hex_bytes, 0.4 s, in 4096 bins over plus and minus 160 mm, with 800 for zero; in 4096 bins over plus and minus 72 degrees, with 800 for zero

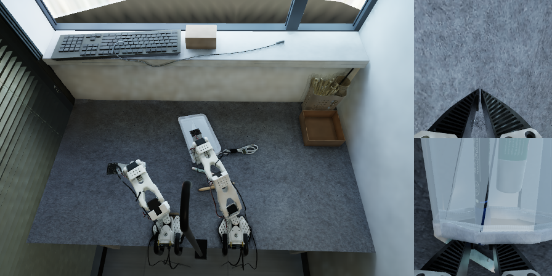R -23 902 392, 3 100 -1, 92 -2 40, 11. L -255 848 324, -11 97 21, 0 -21 98, 0. Camera 927, -2 88 48, 100 2 0

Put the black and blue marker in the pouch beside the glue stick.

8027FB8058007FB800CAE802806804800800800FFF
